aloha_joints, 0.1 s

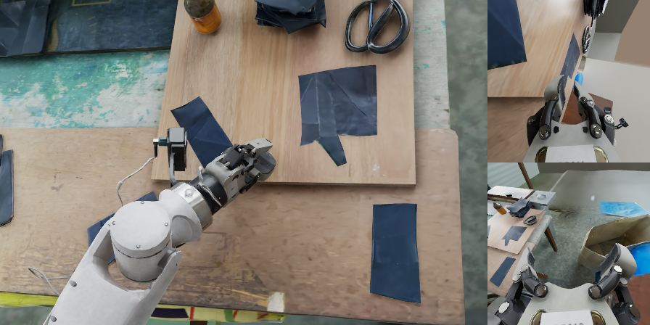R joints -80 -58 121 -131 -35 -8 79, 453 -354 283, 93 23 -28, 24 -97 -1, 126. L joints 85 -46 -69 -105 -40 23 -14, 503 196 61, 74 -54 -41, 34 -24 91, 16. Camera 165 5 885, 34 24 -91, 8 -97 -23
[1.486, -0.795, -1.197, -1.832, -0.692, 0.409, -0.237, 0.12, -1.399, -1.010, 2.119, -2.280, -0.613, -0.139, 1.384, 1.00]

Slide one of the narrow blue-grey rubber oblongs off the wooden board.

[1.495, -0.788, -1.205, -1.841, -0.696, 0.410, -0.236, 0.13, -1.399, -1.010, 2.119, -2.280, -0.613, -0.139, 1.384, 1.00]
